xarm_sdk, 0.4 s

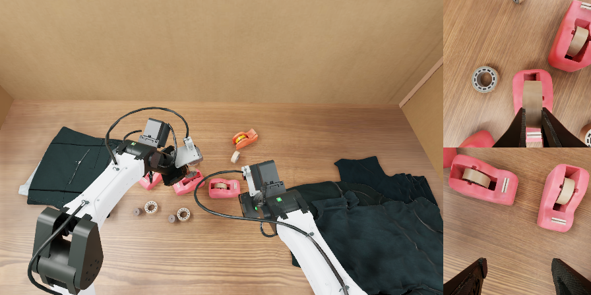R 325 -152 129, 37 12 -92, 29 -96 -1, 57. L 429 50 105, 20 -46 -87, -92 -40 -1, 15. Camera 68 -48 889, 49 -1 -87, 0 -100 2
right.set_servo_cartesian([325.1, -152.0, 129.4, -179.5, -23.1, 16.5])
right.set_gripper_position(530)
left.set_servo_cartesian([428.5, 50.4, 104.8, -179.5, -30.1, -66.8])
left.set_gripper_position(140)

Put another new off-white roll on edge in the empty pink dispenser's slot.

right.set_servo_cartesian([325.1, -152.0, 129.2, -179.5, -23.0, 16.5])
right.set_gripper_position(535)
left.set_servo_cartesian([425.9, 51.9, 109.7, -178.3, -31.3, -66.9])
left.set_gripper_position(85)
